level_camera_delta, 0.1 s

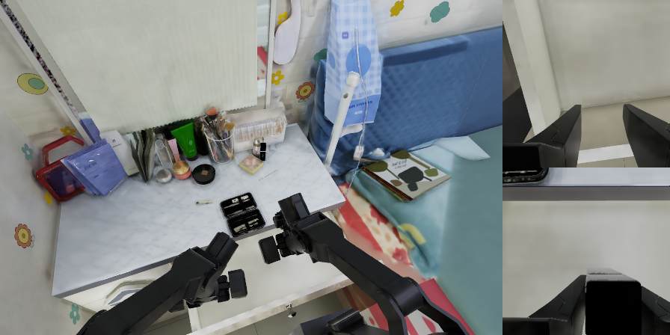R 110 717 294, -11 93 35, 95 -1 32, 17. L -102 746 160, 0 100 4, 98 -1 19, 27. Camera 747, 0 79 62, 100 0 0

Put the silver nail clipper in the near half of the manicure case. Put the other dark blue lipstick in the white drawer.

R492512497500500500484 L489492506500500500501
